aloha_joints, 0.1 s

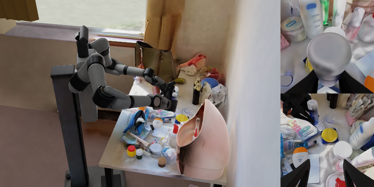R joints -50 77 -61 -117 53 11 -24, 459 -160 243, 46 65 -61, 84 -54 5, 50. L joints -12 33 -26 -108 15 28 -36, 525 26 128, 43 -75 -50, -87 -49 0, 29. Camera 97 -1530 1287, 11 82 -56, 99 -13 0
[-0.202, 0.580, -0.446, -1.880, 0.262, 0.480, -0.624, 0.32, -0.873, 1.352, -1.063, -2.034, 0.927, 0.184, -0.413, 0.55]

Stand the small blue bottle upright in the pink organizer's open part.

[-0.217, 0.603, -0.468, -1.885, 0.256, 0.447, -0.692, 0.20, -0.884, 1.302, -1.047, -2.010, 0.880, 0.212, -0.483, 0.56]
